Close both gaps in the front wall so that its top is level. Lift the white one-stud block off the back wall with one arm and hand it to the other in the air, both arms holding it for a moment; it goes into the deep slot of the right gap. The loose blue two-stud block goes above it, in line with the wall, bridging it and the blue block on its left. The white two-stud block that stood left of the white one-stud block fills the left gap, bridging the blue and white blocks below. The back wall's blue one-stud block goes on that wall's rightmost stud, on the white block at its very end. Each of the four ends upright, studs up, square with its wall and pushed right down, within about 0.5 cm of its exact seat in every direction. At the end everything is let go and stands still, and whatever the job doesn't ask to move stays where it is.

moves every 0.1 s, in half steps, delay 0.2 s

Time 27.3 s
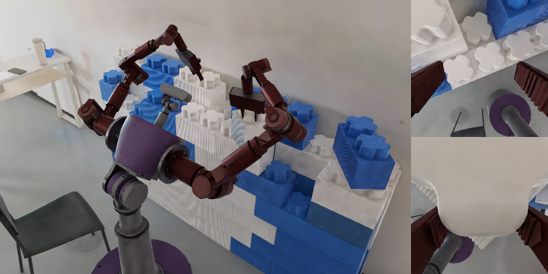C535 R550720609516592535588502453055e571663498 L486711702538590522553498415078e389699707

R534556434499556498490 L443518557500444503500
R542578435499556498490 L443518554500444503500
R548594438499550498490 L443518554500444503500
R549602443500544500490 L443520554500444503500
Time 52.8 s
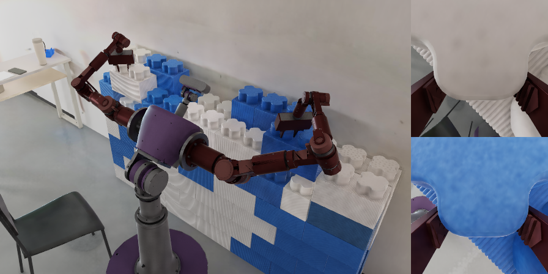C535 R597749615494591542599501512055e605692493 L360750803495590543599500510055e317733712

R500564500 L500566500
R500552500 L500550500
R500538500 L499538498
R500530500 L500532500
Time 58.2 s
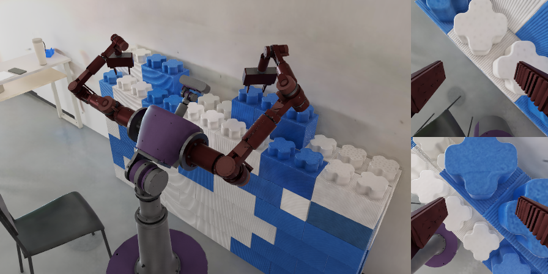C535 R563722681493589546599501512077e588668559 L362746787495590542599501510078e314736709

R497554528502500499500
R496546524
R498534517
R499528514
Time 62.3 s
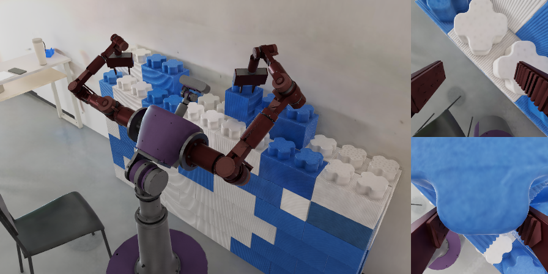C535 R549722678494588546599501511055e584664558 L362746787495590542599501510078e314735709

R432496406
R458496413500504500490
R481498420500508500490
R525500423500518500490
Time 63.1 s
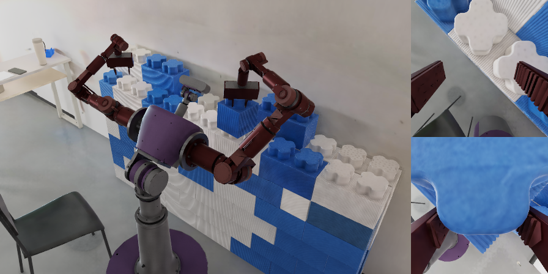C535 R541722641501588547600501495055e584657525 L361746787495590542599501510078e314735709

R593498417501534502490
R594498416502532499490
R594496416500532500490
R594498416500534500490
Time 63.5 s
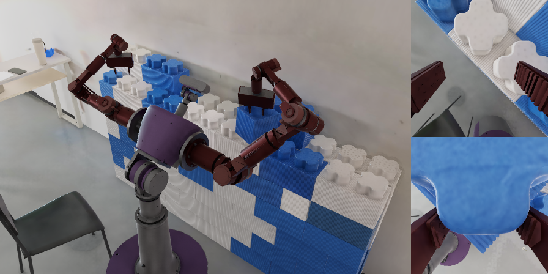C535 R562722623513588545595501470055e587663505 L361746787495590542599501510078e314735709

R593498417502534499490
R591498416500532500490
R594500416501532502490
R599500422501534502490
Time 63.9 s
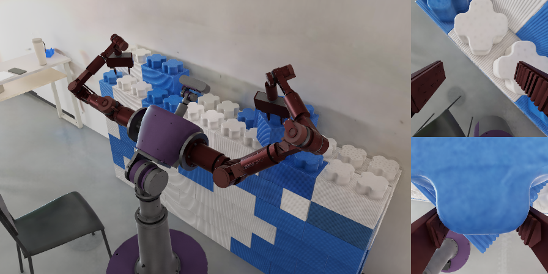C535 R582722604524588540585500447055e588671488 L361746787495590542599501510078e314735709

R603498430500534500490
R611500446500530500490
R617500460500528500490
R622502476500528500490
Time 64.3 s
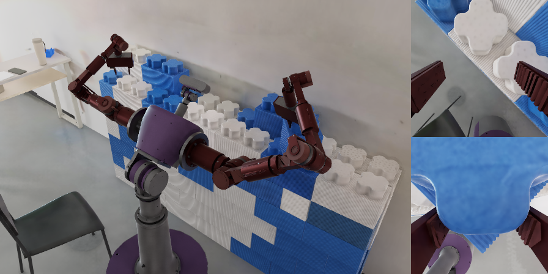C535 R604722588533588533569501428055e589680478 L362746787495590542599501510078e314735709

R623502490500526500490
R624502500500522500490
R623502506500522500490e523494538
R623504506500522500490
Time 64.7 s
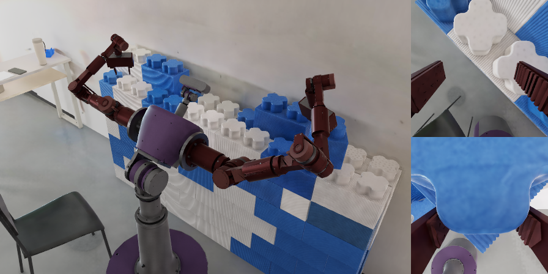C535 R631722584539588526553501415055e591682479 L362746787495590543599501510078e314735709

R624504507500520500490
R624504507500522500490
R624502507500522500490
R623502509498520501490
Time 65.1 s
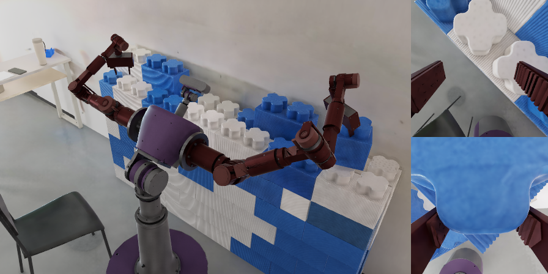C535 R658721585543588520538502408055e596680489 L362746787495590543599501510078e314735709

R623504508498522501490
R608504510500520500490
R597504509500516500490
R573510505500512500490
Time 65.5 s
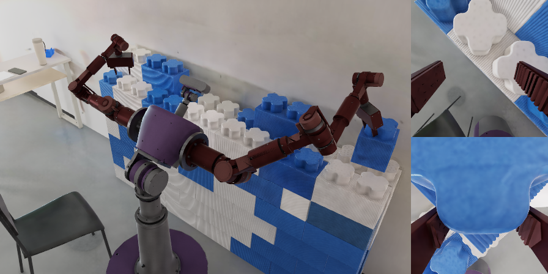C535 R685722586545588512523502403055e601677504 L362746787495590543599501510078e314735709

R551516505500510500490
R527524504
R510528502
R503516500
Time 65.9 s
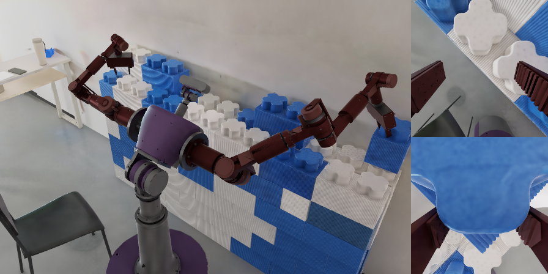C535 R699724588546588508514502401055e604678516 L362746787495590542599501510078e314735709

R500504500
hold
hold
R502512493
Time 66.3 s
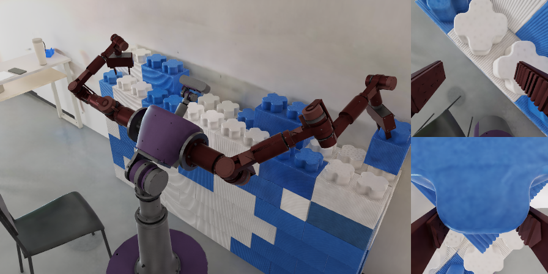C535 R700727589546588508515502401055e605679516 L362746787495590542599501510078e314735709

R503520487497500500490
R501526492
R499528498
R500530500
R502530499
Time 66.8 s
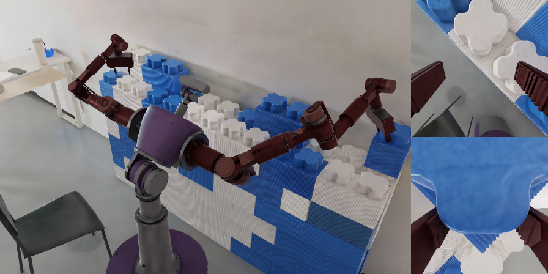C535 R700731587546588508515501401055e605680515 L362746787495590542599501510078e314736709

R500530500
R500530500
R500528500
R500526500
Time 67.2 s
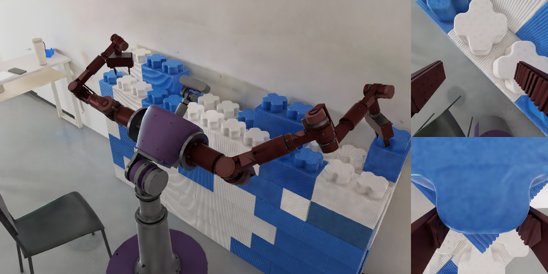C535 R700737587546588507515501401055e606682513 L362746787495590542599501510078e314736709

R500522500
R500516500
R502508499
hold
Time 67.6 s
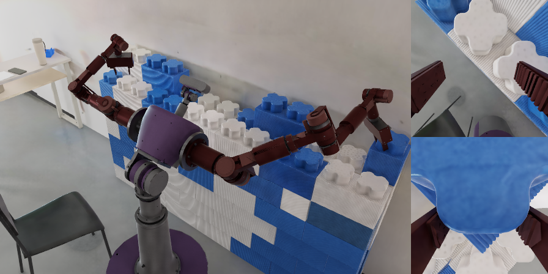C535 R700742587547588507515501401055e607684512 L362746787495590542599501510078e314736709

hold
hold
R499502498500502500523
R499502498500502500523
R500502500498500501514
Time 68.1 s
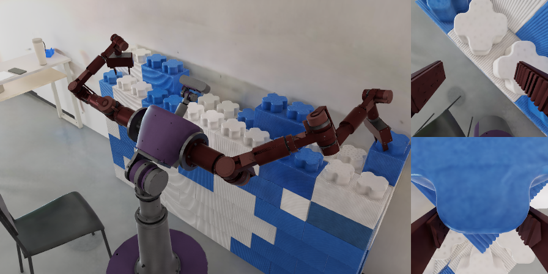C535 R700742587547588507515501401059e607684512 L362746787495590542599501510078e314736709

hold
hold
hold
R492486499
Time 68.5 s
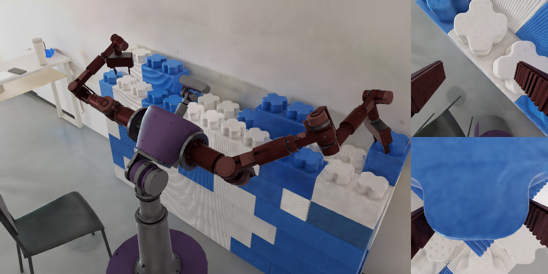C535 R701743586546588507514500401077e607684512 L362746787495590542599501510078e314736709

R485472497
R476454496
R469440497
R468434498
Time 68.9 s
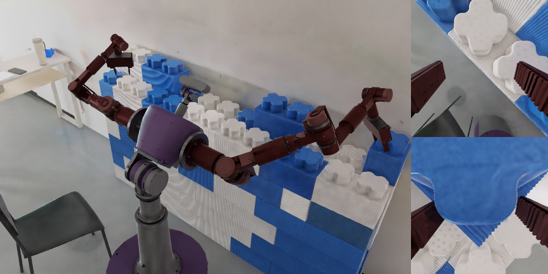C535 R698739586546588506514500401077e606682511 L361746787495590542599501510078e314736709

R466434496
R463430496
R461426496
R466434496
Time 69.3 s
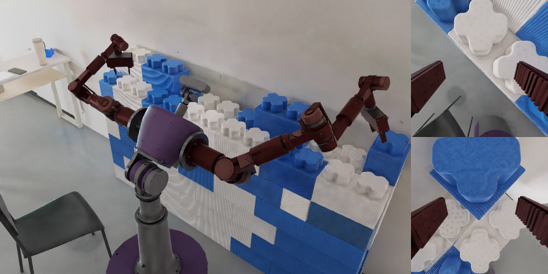C535 R691726585546588506514500401077e602678509 L361746787495590542599501510078e314736709

R472446497
R479462499
R487474500
R494486499
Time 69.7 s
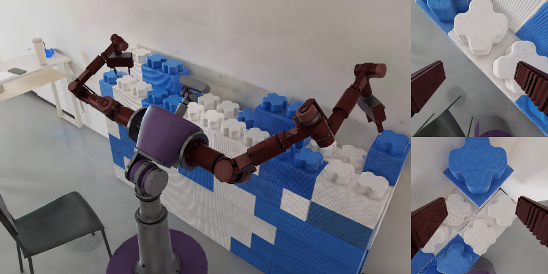C535 R684713584546588506514500401077e599673509 L361746787495590542599501510078e314736709

R498496501
hold
hold
hold
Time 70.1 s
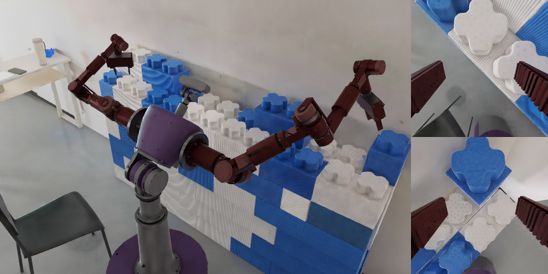C535 R683711584546588506514500401077e598672509 L361746787495590542599501510078e314736709

hold
hold
hold
hold
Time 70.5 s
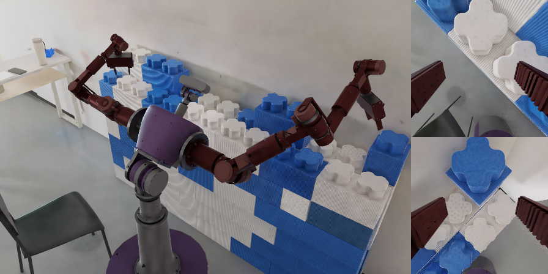C535 R683710584546588507514500401077e598672509 L361746787495590542599501510078e314736709

hold
hold
hold
hold
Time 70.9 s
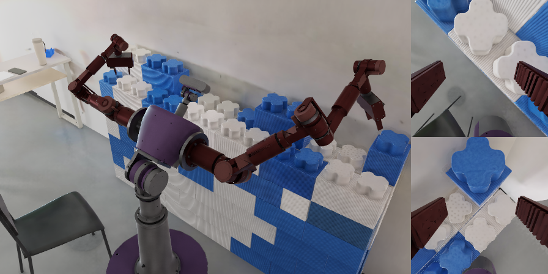C535 R683710584546588507514500401077e598672509 L361746787495590542599501510078e314736709

hold
hold
hold
hold
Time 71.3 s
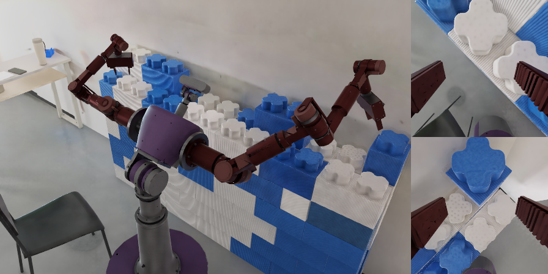C535 R683710584546588507514500401077e598672509 L361746787495590542599501510078e314736709

done
